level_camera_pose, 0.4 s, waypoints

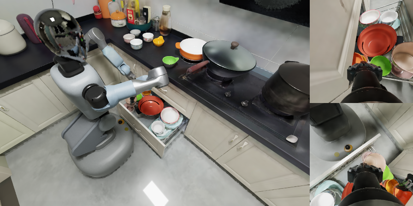R -222 1062 799, -25 96 12, -12 -15 98, 4. L -118 1071 1000, 51 86 -4, -61 33 -72, 2. Camera 1334, 1 79 61, 100 -1 0
R444765450475596512488485598004 L471768500551586496439533428002

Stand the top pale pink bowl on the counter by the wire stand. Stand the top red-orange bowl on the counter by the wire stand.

R449760449477597511490486599000 L465766495547588492437527427000
